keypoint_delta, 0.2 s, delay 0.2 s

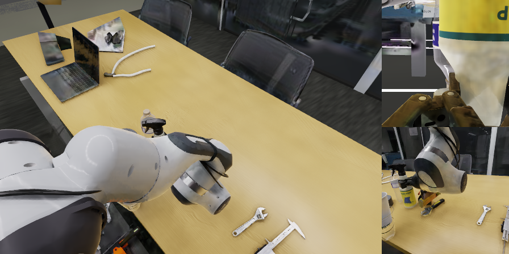R -116 647 530, -59 11 80, -80 0 -60, 36. Camera 805, 0 75 67, 100 0 0

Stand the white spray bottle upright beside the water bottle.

R501498501471495480528495523
